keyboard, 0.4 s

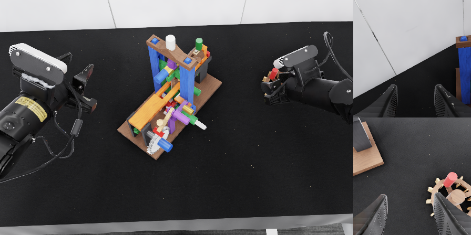R 220 584 400, -33 68 65, 89 0 45, 46. L -192 432 338, 28 33 90, 88 28 -38, 38. Camera 704, -2 88 47, 100 2 0

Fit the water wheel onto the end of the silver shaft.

R> d39 f17 w12 e7 l1 L> a3 r9 s33 k8 q1 l3 x1
